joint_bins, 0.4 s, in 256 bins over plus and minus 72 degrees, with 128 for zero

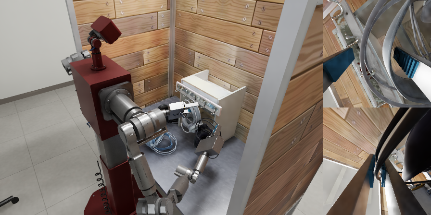R joints 92 -59 54 84 36 38 -58, 453 -337 338, 87 39 29, -6 68 -73, 8. L joints -102 -115 154 -43 114 48 0, 519 -97 307, 92 -40 7, 26 43 -86, 73. Camera -288 -869 1057, 48 67 -56, 81 -58 0

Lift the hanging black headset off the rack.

128 128 128 128 128 128 128 0 128 128 127 128 130 128 127 255
